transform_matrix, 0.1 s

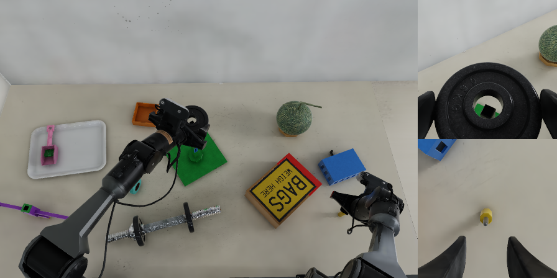R 204 -433 102, 14 -9 -99, -53 -85 0, 36. L 422 33 277, 70 -45 -56, -54 -84 0, 94. Camera -2 -7 1046, 43 -1 -90, -2 -100 0
right matrix: 0.836 -0.531 0.137 0.204 -0.524 -0.847 -0.087 -0.433 0.162 0.001 -0.987 0.102; gripper: 0.036
left matrix: 0.466 -0.541 0.700 0.422 -0.302 -0.841 -0.449 0.033 0.832 -0.002 -0.556 0.277; gripper: 0.094

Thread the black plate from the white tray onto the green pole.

right matrix: 0.836 -0.531 0.138 0.204 -0.524 -0.847 -0.088 -0.433 0.164 0.001 -0.987 0.102
left matrix: 0.475 -0.540 0.695 0.423 -0.308 -0.842 -0.444 0.033 0.824 -0.003 -0.566 0.244; gripper: 0.053
